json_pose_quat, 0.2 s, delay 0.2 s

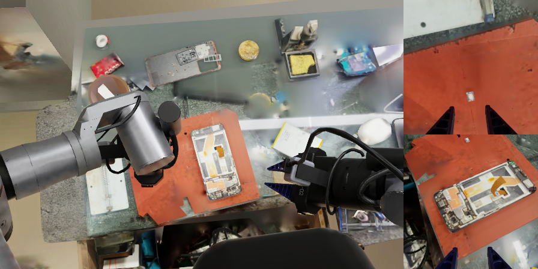R 269 -119 91, 26 73 -63, 94 -33 1, 28. L 341 108 29, 1 6 -100, 99 -13 0, 30. Camera 144 34 1090, 22 -3 -97, -14 -99 0
{"right": {"position": [0.269, -0.119, 0.091], "rotation": [0.246, -0.737, -0.522, -0.352], "gripper": 0.028}, "left": {"position": [0.341, 0.108, 0.029], "rotation": [0.018, -0.750, -0.661, -0.023], "gripper": 0.030}}

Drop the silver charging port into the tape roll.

{"right": {"rotation": [0.246, -0.737, -0.521, -0.353]}, "left": {"position": [0.343, 0.110, 0.021], "rotation": [0.018, -0.721, -0.692, -0.020], "gripper": 0.031}}
